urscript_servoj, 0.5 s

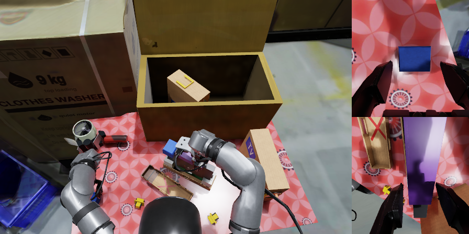R joints -127 -37 109 16 92 72 33, 293 -82 156, -1 -1 -100, 87 -50 0, 48. L joints -102 63 -135 33 101 -67 48, 210 333 50, -34 9 -94, 25 97 0, 70. Camera 3 0 899, 55 1 -83, 0 -100 0
servoj([-2.2167, -0.6449, 1.8979, 0.2838, 1.6039, 1.2597, 0.5820]) # right
rq_move(103) # right
servoj([-1.7853, 1.1065, -2.3588, 0.5769, 1.7643, -1.1734, 0.8340]) # left
rq_move(31) # left

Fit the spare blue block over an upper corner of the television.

rq_move(100) # right
servoj([-1.7078, 1.1145, -2.3176, 0.5874, 1.7067, -1.1320, 0.7551]) # left
rq_move(28) # left
